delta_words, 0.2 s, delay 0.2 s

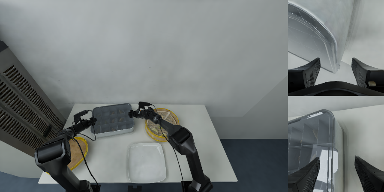R -50 812 560, -45 76 47, 89 40 20, 64. L -361 813 495, 16 64 75, -89 42 -16, 63. Camera 897, 2 73 68, 100 -3 0

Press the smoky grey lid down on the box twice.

R right 5 up 13 away 5 tipaway 1 cw 1 open 15 L left 22 down 2 near 6 tipnear 1 ccw 4 tipleft 1 open 16
